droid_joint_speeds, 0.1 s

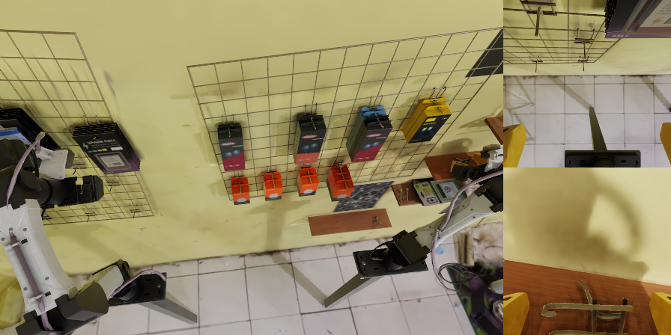R joints -70 126 77 -19 -67 -67, 296 -754 255, 92 18 -35, 20 -98 2, 84. L joints 22 62 90 -92 11 18, 185 441 500, 46 -1 -89, 3 -100 2, 94. Camera -192 29 1144, 52 -3 -85, -10 -99 -2

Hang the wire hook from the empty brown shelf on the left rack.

[0.00, 0.00, 0.00, 0.00, 0.00, 0.00, 0.12, 0.00, 0.00, 0.00, 0.00, 0.00, 0.00, 0.00]
